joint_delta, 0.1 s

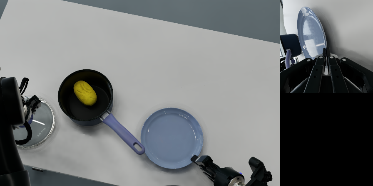R joints 55 -30 -33 91 -15 -17 24, 303 -90 30, 44 65 -62, -35 -52 -78, 4. L joints -94 25 84 -81 -34 -4 3, 319 452 56, 11 17 -98, 83 -56 0, 62. Camera 78 39 1182, 33 7 -94, 20 -98 0

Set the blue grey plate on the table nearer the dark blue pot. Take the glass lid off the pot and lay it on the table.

R491507501490499501500496 L518494494512497504495459
